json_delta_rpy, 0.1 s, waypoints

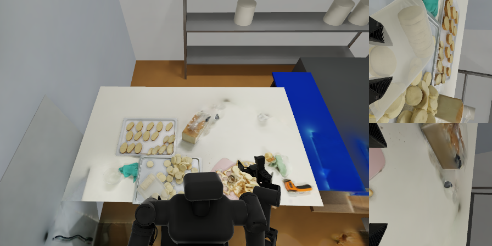R 373 -325 199, 79 23 -57, 28 -96 -1, 108. L 149 275 29, 96 -3 -26, 1 -99 14, 50. Camera -116 47 1403, 53 3 -85, 2 -100 -2

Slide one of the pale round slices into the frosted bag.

{"left": {"position": {"x": 0.8, "y": -2.1, "z": -0.4}, "rotation": {"roll": 0.1, "pitch": -0.1, "yaw": -1.2}, "grip": 0.45}}
